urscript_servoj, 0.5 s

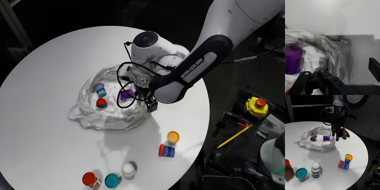R joints -8 21 14 -130 -10 150 -45, 528 70 107, -1 0 -100, -86 50 1, 72. Camera 304 468 866, 28 -47 -84, -86 -51 0
servoj([-0.1343, 0.3593, 0.2506, -2.2733, -0.1805, 2.6252, -0.7924])
rq_move(48)

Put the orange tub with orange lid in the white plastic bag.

servoj([-0.1586, 0.1946, 0.3399, -2.5587, -0.1630, 2.7508, -0.9615])
rq_move(32)
